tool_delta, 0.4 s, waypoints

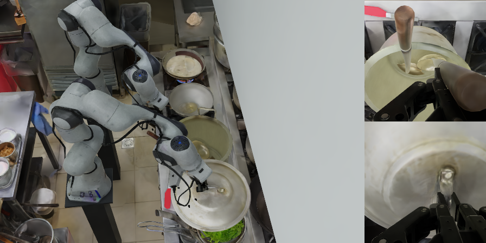R 100 1525 820, 32 95 -2, 7 0 100, 11. L -99 1567 1215, 24 97 3, -11 -1 99, 24. Camera 1968, 0 79 61, 100 0 0

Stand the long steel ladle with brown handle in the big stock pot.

R500500500500500500489 L505490526501500499476
